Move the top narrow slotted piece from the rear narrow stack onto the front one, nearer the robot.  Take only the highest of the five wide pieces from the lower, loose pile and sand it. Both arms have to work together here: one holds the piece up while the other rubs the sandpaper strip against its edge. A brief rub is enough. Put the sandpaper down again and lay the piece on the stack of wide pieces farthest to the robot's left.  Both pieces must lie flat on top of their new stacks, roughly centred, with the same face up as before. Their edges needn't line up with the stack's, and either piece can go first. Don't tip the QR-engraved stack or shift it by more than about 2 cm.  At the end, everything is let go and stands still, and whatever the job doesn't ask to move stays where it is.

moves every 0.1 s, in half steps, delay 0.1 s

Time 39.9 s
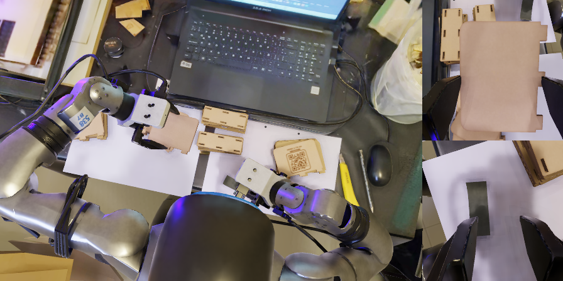C580 R522682262455586525551502586037e574649232 L485664286569570479472499404071e430620259

R482504494496496501500
R489504499
R492502500500496498500e506480517
R494502501e509474518
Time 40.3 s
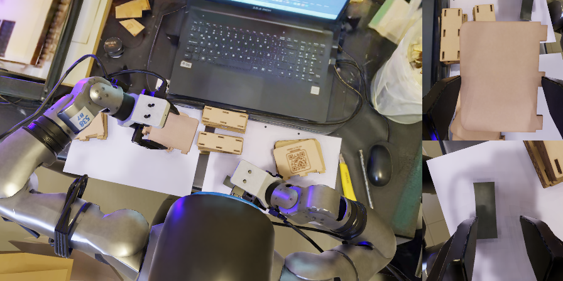C580 R521683261456587522549503587037e575647234 L485665286569569479472499404071e430620259

R492502500500498498500
R487504497
R492502502500498500500
R493500504e503484514
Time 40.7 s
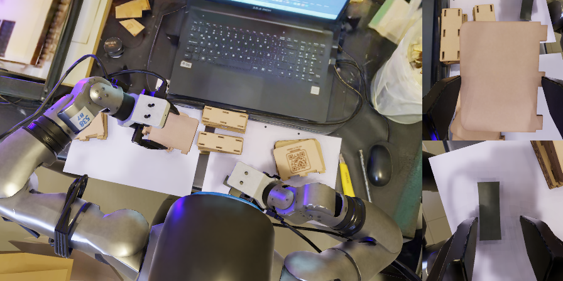C580 R520684260457588520547503588037e576645236 L485665286569569479472499404071e430620259

R493500504500498498500e502480518
R493500504500498498500
R489502499
R492502500500498500500
